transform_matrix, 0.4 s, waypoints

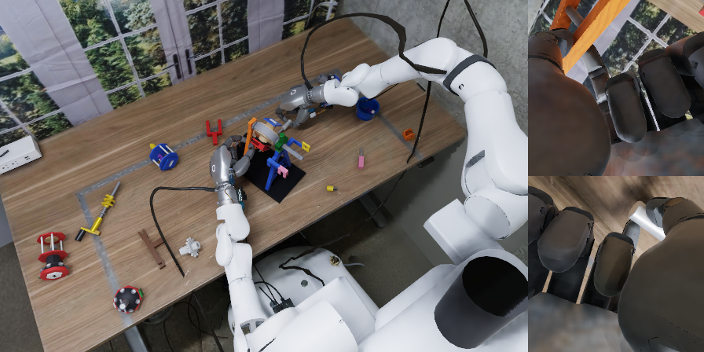R 630 -227 25, 4 0 -100, -98 -20 -4, 11, tips -53 -144 231, -53 -164 233, -24 -130 145, -1 -129 144, 15 -131 138. L 571 -33 132, 27 -93 -26, 96 27 1, 10, tips -51 159 218, -51 177 218, -26 152 124, -7 162 127, 13 158 114. Camera -15 290 1093, 42 -27 -87, -54 -84 0
right matrix: 0.195 -0.980 0.044 0.630 -0.981 -0.196 -0.004 -0.227 0.012 -0.042 -0.999 0.025; gripper: 0.011; thumb: -0.053 -0.144 0.231; index: -0.053 -0.164 0.233; middle: -0.024 -0.130 0.145; ring: -0.001 -0.129 0.144; little: 0.015 -0.131 0.138
left matrix: -0.061 0.962 0.268 0.571 0.250 0.274 -0.929 -0.033 -0.966 0.011 -0.257 0.132; gripper: 0.010; thumb: -0.051 0.159 0.218; index: -0.051 0.177 0.218; middle: -0.026 0.152 0.124; ring: -0.007 0.162 0.127; little: 0.013 0.158 0.114

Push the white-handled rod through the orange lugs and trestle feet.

right matrix: 0.194 -0.980 0.046 0.626 -0.981 -0.194 0.000 -0.213 0.008 -0.045 -0.999 0.027; gripper: 0.000; thumb: -0.053 -0.144 0.232
left matrix: -0.062 0.962 0.267 0.571 0.250 0.274 -0.929 -0.033 -0.966 0.009 -0.258 0.132; gripper: 0.000; thumb: -0.051 0.158 0.218
